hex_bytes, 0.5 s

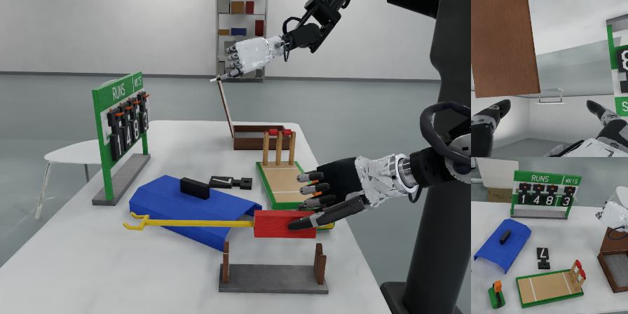R -20 137 1001, -73 55 42, -50 0 -87, 77, tips 0 83 196, 0 185 206, -11 117 143, -31 122 144, -48 130 145. L 84 270 435, -82 52 -23, 1 42 91, 22, tips 26 105 197, 28 159 206, 31 119 145, 49 121 142, 66 128 140. Camera 370, 1 36 93, 100 -1 0

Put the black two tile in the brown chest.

8008008008008008001E98008008008008008008008008008008008008008008009E39797567CE8187EFFFF800800800800800800800800800800800800800800800
